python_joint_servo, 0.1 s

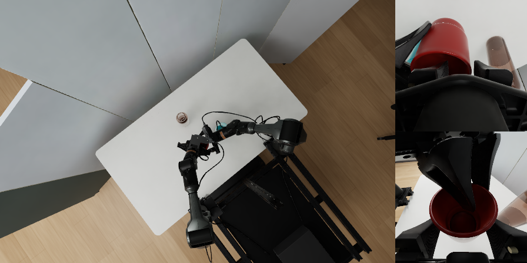R joints 37 109 -49 -65 -39 37, 293 52 145, 23 85 -48, 96 -27 -1, 78. L joints -26 92 -67 -19 46 37, 317 65 191, 25 -40 -88, 82 57 -2, 39. Camera 294 74 1164, 6 -5 -100, -65 -76 0
right.servo_j([0.652, 1.907, -0.859, -1.131, -0.673, 0.640])
right.gripper.move(0.078)
left.servo_j([-0.458, 1.603, -1.174, -0.329, 0.794, 0.643])
left.gripper.move(0.039)

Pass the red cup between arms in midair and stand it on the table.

right.servo_j([0.649, 1.904, -0.858, -1.137, -0.699, 0.645])
right.gripper.move(0.036)
left.servo_j([-0.452, 1.596, -1.174, -0.320, 0.798, 0.661])
left.gripper.move(0.040)
